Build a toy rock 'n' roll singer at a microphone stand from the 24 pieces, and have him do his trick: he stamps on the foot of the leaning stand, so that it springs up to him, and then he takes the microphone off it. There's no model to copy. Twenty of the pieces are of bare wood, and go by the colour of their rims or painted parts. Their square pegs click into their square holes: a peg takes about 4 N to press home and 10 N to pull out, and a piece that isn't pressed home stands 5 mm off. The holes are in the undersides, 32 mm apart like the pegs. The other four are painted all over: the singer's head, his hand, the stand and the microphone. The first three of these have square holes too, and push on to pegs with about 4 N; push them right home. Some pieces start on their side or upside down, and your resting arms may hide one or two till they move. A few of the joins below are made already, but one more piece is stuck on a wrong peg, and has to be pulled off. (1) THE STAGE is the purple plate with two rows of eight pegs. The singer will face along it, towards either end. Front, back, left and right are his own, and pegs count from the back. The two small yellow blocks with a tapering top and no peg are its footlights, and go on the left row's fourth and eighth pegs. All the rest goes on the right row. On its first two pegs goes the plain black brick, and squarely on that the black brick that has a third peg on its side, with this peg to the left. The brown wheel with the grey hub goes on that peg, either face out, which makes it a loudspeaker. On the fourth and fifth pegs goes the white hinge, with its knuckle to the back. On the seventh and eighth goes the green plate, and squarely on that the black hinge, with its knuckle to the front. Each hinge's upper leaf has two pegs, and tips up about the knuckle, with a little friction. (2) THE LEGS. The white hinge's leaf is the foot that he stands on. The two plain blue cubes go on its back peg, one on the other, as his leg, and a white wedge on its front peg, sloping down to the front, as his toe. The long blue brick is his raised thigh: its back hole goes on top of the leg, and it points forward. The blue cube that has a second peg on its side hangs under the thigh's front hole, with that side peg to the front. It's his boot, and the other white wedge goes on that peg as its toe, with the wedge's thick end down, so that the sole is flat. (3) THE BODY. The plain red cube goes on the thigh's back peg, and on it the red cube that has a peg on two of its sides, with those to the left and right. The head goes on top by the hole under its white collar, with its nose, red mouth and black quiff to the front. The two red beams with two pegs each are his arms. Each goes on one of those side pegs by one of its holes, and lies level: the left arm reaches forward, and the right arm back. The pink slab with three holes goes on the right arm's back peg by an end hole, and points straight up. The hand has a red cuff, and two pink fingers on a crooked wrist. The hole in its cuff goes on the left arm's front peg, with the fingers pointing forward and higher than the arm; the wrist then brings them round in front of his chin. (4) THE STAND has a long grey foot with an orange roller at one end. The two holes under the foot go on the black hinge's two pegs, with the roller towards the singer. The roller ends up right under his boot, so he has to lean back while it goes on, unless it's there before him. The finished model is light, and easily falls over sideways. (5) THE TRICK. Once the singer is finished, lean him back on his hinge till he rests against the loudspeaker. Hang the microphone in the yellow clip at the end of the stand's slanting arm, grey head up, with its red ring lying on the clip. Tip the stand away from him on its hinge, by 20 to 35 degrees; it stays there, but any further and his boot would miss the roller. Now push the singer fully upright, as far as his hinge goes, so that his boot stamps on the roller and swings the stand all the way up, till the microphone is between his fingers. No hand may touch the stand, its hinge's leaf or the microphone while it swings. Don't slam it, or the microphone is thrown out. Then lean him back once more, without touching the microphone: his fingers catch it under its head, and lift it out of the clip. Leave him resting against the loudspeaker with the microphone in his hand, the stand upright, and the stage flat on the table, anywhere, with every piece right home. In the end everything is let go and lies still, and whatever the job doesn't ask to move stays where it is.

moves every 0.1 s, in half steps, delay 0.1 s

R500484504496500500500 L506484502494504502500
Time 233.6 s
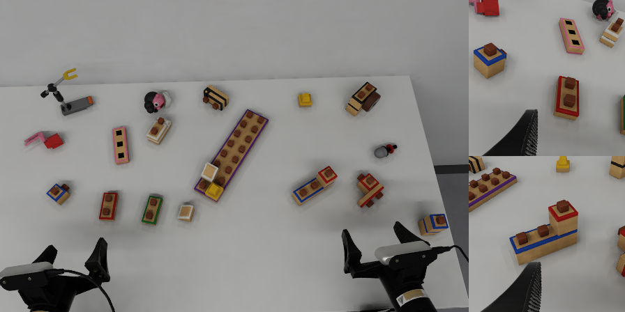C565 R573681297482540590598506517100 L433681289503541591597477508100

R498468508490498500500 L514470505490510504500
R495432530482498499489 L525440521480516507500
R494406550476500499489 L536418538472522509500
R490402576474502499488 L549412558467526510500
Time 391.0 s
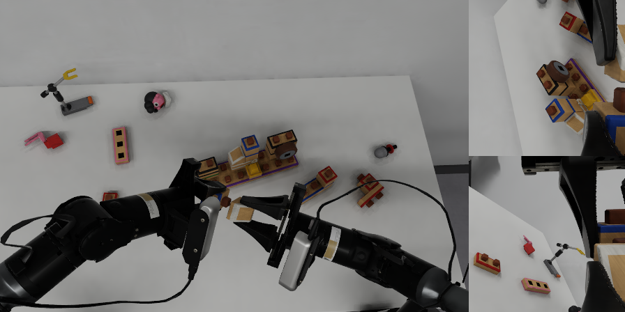C565 R508649295406500534525432569031 L503648301566562542476571433031

R498492502 L500492500
R498490502 L500492500
R498490502 L500492500
R498490502 L500492500
R498490502 L500492500
R498490502 L502492500
R498490502 L502494500
R498492502
R500496500
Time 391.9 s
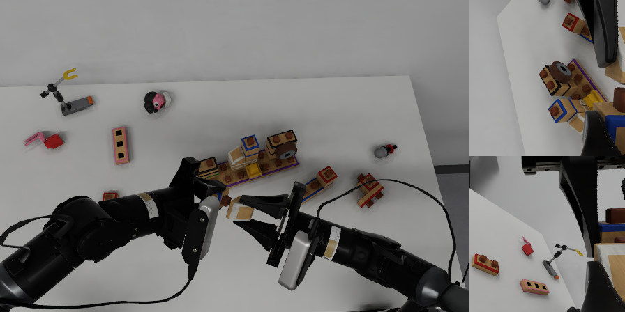C565 R508648295406500534525432569031 L503647301566562542476571434031

hold
hold
hold
R498494498498500498490
R498490498498500494490
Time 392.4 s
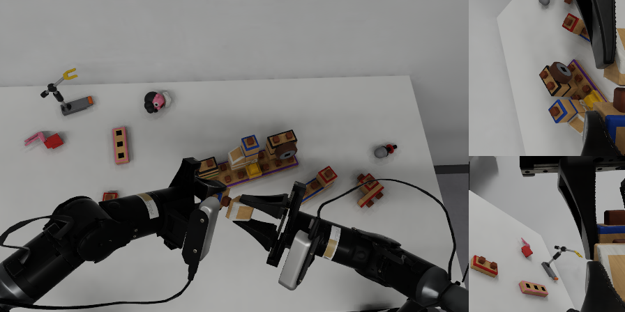C565 R508647295406499534525432569031 L503647301566562542476571434031

R496486500500502494490
R496486500502502492490
R494490502502502496490
R494494504
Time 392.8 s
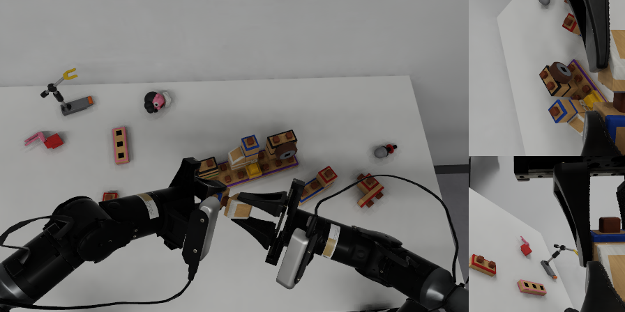C565 R507645295406502535524431568031 L503647301566562543476571434031

R494498504
R494500506
R496504506
R496502504
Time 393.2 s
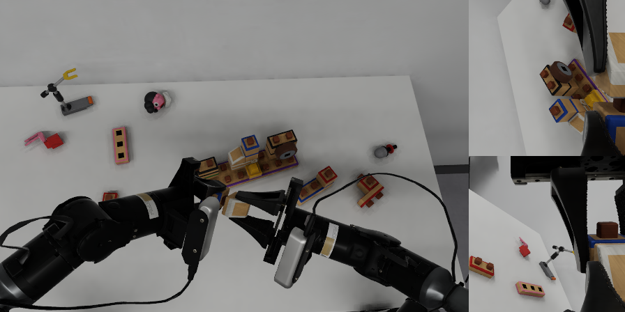C565 R506645296406501535524431568031 L503647301566562543476571434031

R500504502
R504506500
R504504500
R504506500
R502506498
R502504498
R502506498
R502504498
R502504498
R502506498
R502506498
R502506498
R502506498
R502506498
R502504498
R498510504494504494490 L506494494500502496490
R493514512493510488490 L515486487498504494490
R491518518493510486490 L519484483498504494490
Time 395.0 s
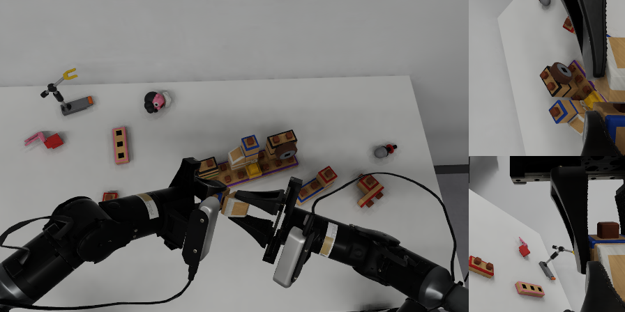C565 R506645296406502535524431568031 L503647301567561542477571434031

R491522520493510488490 L521482483498504492490
R493522520492508490490 L523480477498506492490
R495520518492506492490 L527478473498508490490
R495518516492506492490 L527478473498508490490
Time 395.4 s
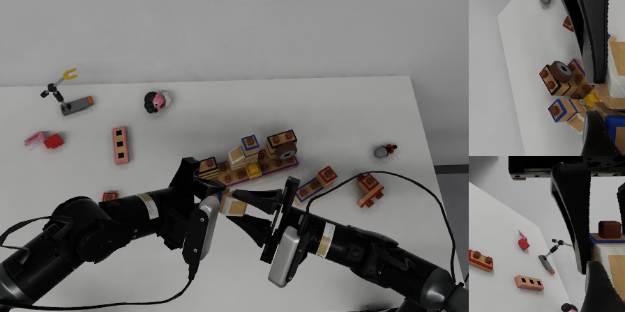C565 R505645296407504537524430568031 L503647301566562543477571433031

R495518516492506494490 L527478473498508490490
R497512514494504494490 L521482481498506492490
R498508510494504496490 L517486485498506494490
R498508510494504496490 L513488489500504494490
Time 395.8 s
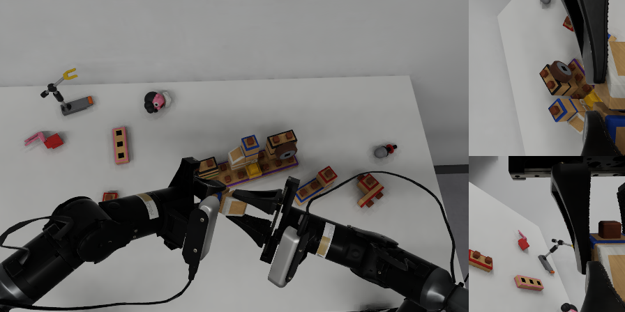C565 R505645296407504537524430567031 L503647301566562543477571433031

R498506508494502498490 L510490492500504496490
R500504508 L506494494500502498490
R500502506496502500490 L504498496
R498502502 L500500500500500500490
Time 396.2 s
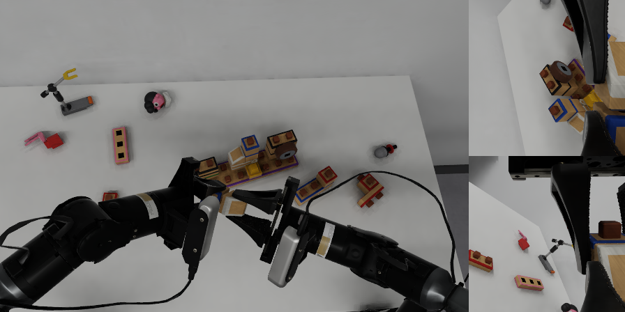C565 R505645296407504537524430568031 L503647301566562543477571433031

R496504504
R498506504
R498506506
R498506506
R498506506
R498506506
R498504506
R498504506
R498504504
R500504504
R500504504
R498504506
R498504506
R500504504
R500502504
R500502504
R500512510494498500490 L510492492498502496490
R501522516494494498490 L519484483498504492490
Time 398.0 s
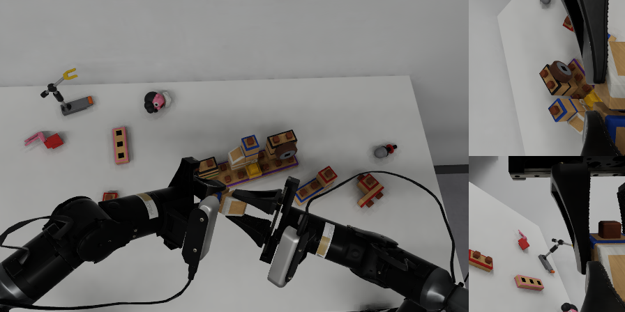C565 R505645296407504537524430568031 L503647301566562543477571433031

R495518516494494500490 L523480479498506492490
R489520515494498496490 L527478475498508490490
R491522518494502494490 L525476475498508490490
R493526518492504492490 L532474469497510488490
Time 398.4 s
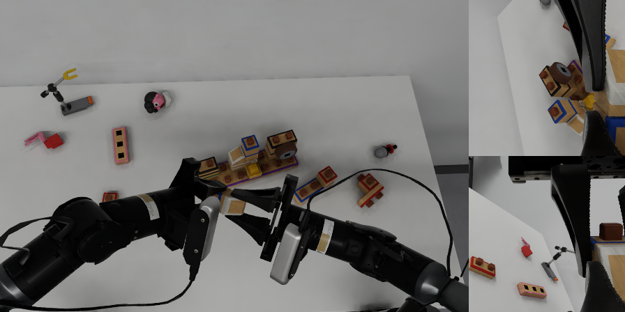C565 R505645297406502533523431569031 L503647301566562543477571433031

R495524518492504492490 L532474469497510488490
R495524518494504492490 L532474469499510488490
R497518514494504494490 L523480477498508490490
R497514512496502494490 L519484483498506492490
R498510510496502496490 L515486489500504494490
R498510510 L515486489500504494490
R498508506 L510490490500504496490
R498506504498500498490 L506492494
R498504504 L504496496500502498490
R500502502498500500490 L500500500500500500490
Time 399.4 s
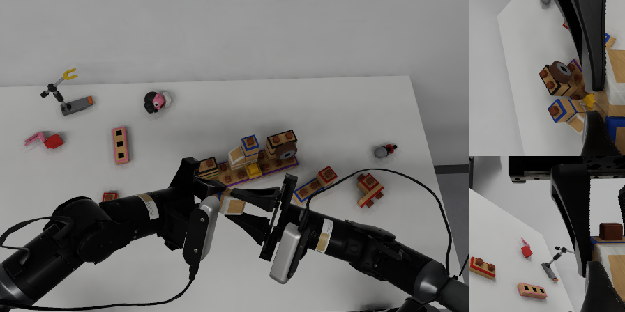C565 R505645297406502533523431569031 L503647301566562543477571433031

R498500500 L498502502
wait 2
R500504504
R500504504
R500504502
R498504500
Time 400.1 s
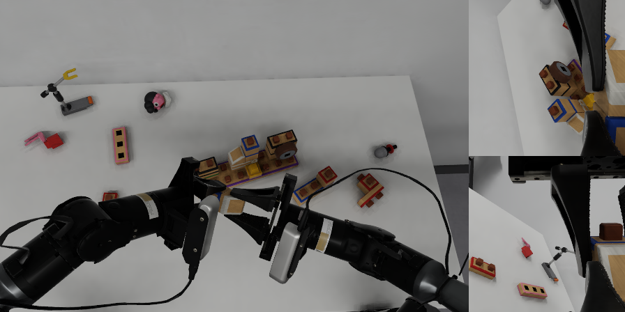C565 R504645297406502533523431569031 L503647301566562543478571433031

R498504502
R500504502
R500504502
R500504502
R498504502
R500504502
R500504502
R500504502
R498504500
R498504500 L500500500500500500520
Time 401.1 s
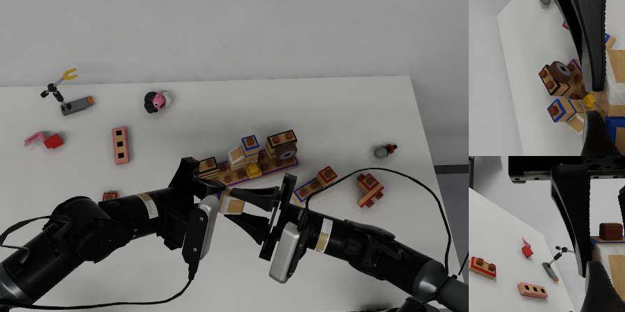C565 R504645297406502533523431569031 L503647301566562542478571433031

R500504502 L500500500500500500520
L498500500500500500513
L496504500
R500496496 L496504500
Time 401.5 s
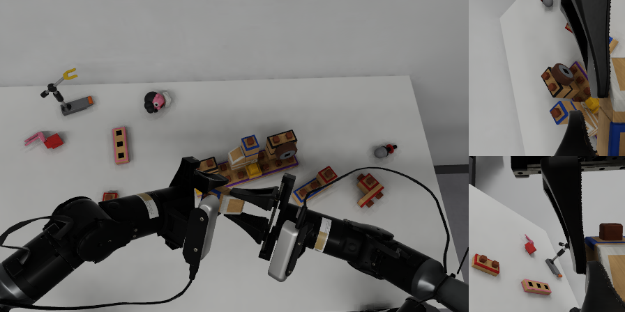C565 R504646297406504534522433571031 L503646301567561543478571433050

R500496496 L496504500
R500496496 L496504500
R500496498 L488496495
R500496498 L478486491
R500496496 L469478484
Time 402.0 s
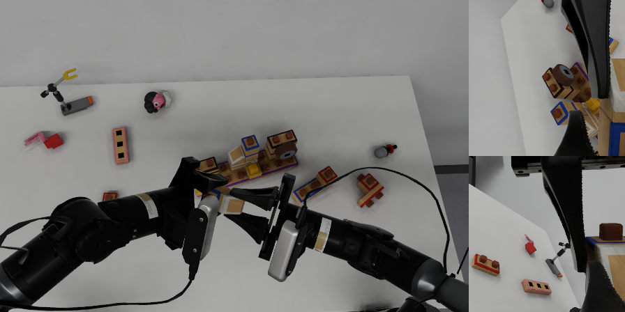C565 R504646297406504534522433571031 L503645300568560543479572434050

R500496496 L463474476496498502500
R500496496 L451470474
R500496498 L441466473494498504500
R499504486498496498490 L433462475496500506500
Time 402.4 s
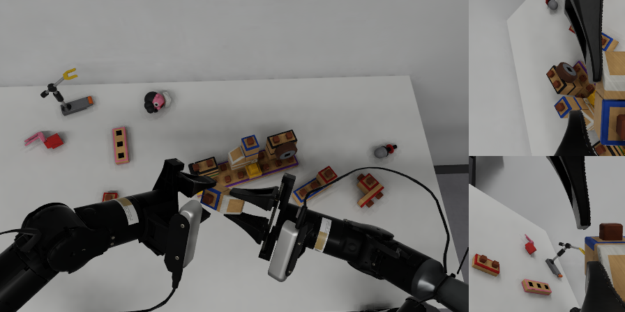C565 R504646297406504534522433571031 L496639297568559544480572434050

R497514474494494494490 L429460473496502506500
R499514476494494494490 L443472477498502506500
R500528458485494489490 L476494497492498504500
R499542440475492485490 L503510518488494503500
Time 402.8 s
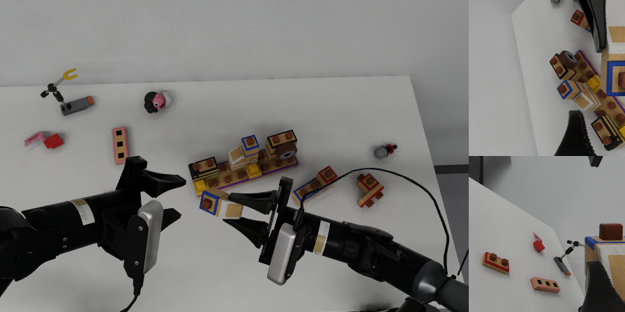C565 R504648294405508531519435574031 L488632295568559544480573434050

R506550426467492480490 L524524539476486501500
R514552423465494480490 L540532552468480500500
R515538441475496485490 L532532546472480501500
R525536443477498487490 L536534548474478501500
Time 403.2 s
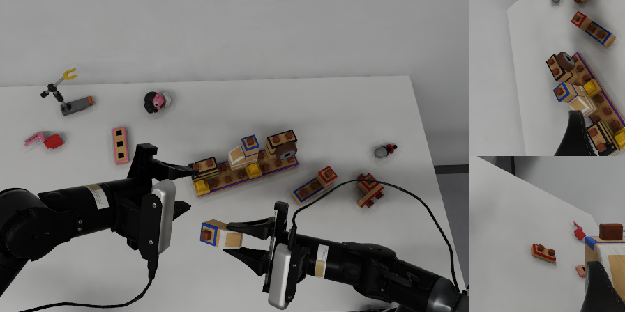C565 R504656282406523524509449585031 L494635301565564541486563424050

R531536439475500485490 L542538550472478501500
R531532447477500487490 L536532544476480501500
R534536456475504487490 L538540544474478501500
R540540456473506487490 L544544544474476501500
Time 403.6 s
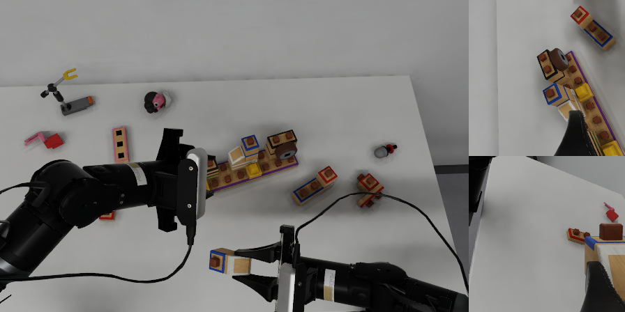C565 R508661274408533521507460592031 L501640308562568539495553415050

R538538460477506487490 L542542542476478501500
R539540470479508485490 L544548540476478501505
R539542478481510485490 L548552540476478501505
R539542482481510485490 L548552538478478501500
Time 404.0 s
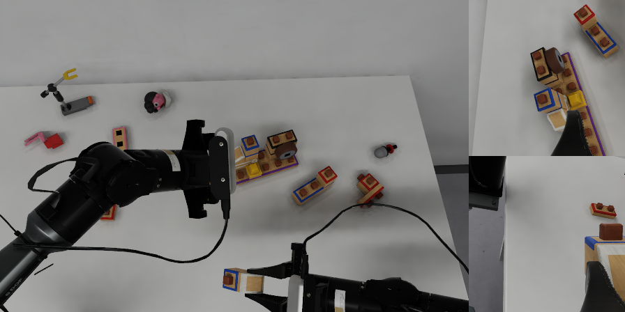C565 R514667268412542520508472596031 L509647314559572536506541409054

R537542488481514483490 L550556536478476503500
R534542492481516483490 L550560534478476503500
R532540494483516483490 L550562532478476503500
R530540497485518483490 L551566528480476503500
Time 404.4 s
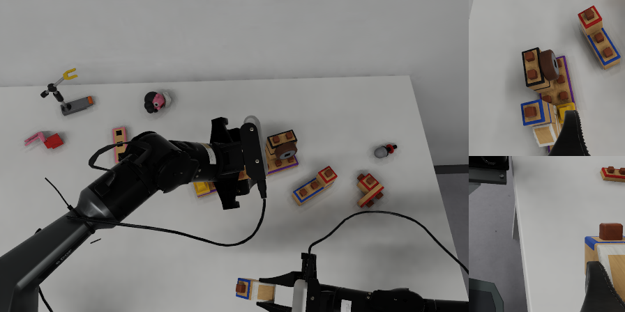C565 R519673266418553521514483598031 L519656320555577534517529406054

R528536501489520481490 L551566526480476503500
R526534505491522482490 L549566524482478501500
R526530509495524484490 L549568520482478501500
R521526513499526484490 L549570518484478503500
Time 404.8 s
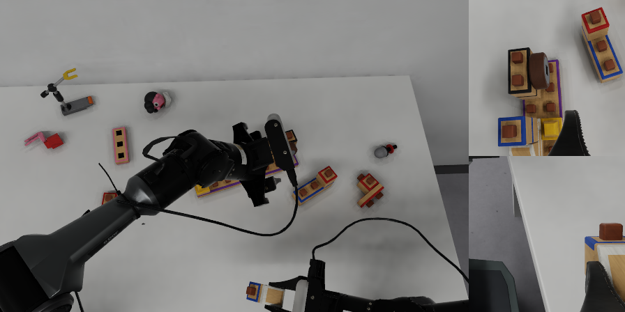C565 R523679265426562525523489597031 L528666323551580531529518406054

R519518515503526486490 L549570516484478503500
R517508519506528490490 L547572512486478503500
R515500521510530492490 L546574510486478503500
R513494523512530497490 L544572510486478501500
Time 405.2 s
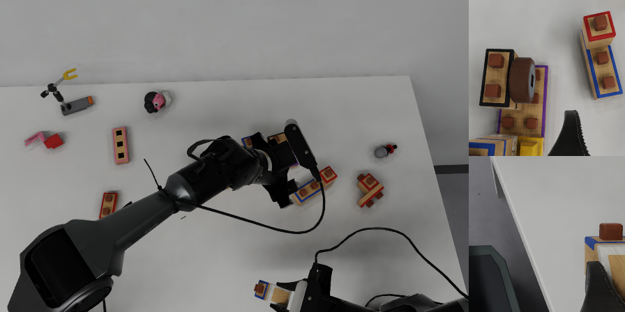C565 R526682266435568535536487592031 L537678324547583529539510409054

R515484525512530503490 L542574508488480501500
R513474523512528511490 L540572506490480504500
R511472521511524513490 L536568504490482504500
R509476518512518511490 L524552505494486504500
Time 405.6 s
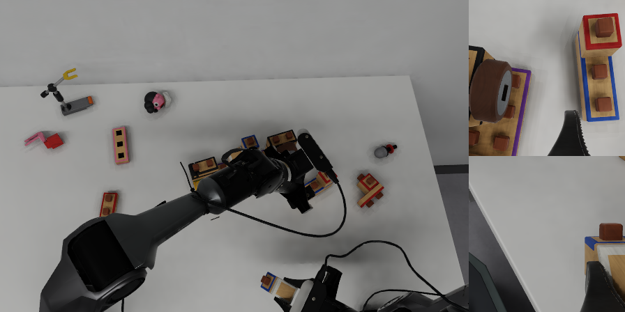C565 R529681269440565547550484585031 L545690324544585528549503413054

R503482514510510508490 L516542509496492502500
R500486510508504504490 L512536511498494502500
R498490508506502502490 L511534513
R498492506 L510530510
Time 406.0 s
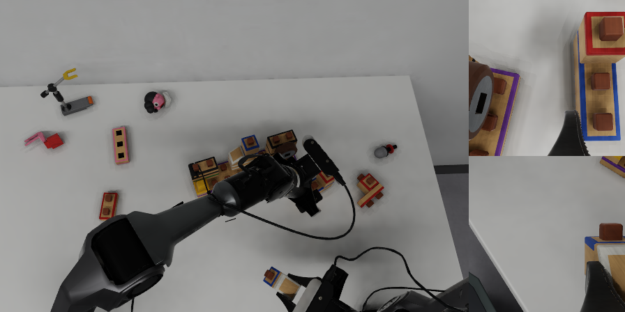C565 R530679270441563551554484583031 L548696325544586527552501415054

R498492506 L506526508
R498492506 L504522508500496504500
R500492506 L504520508
R500492506 L504520508
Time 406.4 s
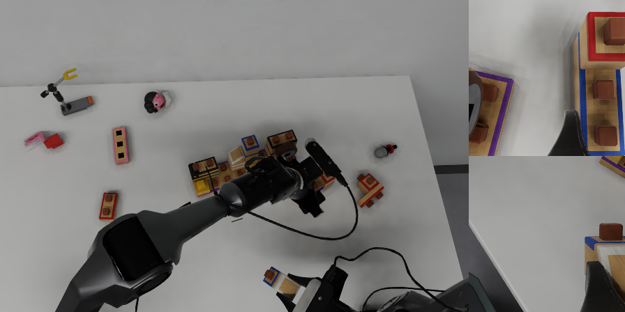C565 R530680270441563551554484582031 L550700325544586527553500415054

R498492506 L502522506
R498492506 L498518506
R498492506 L496512506
R498492506 L496506506
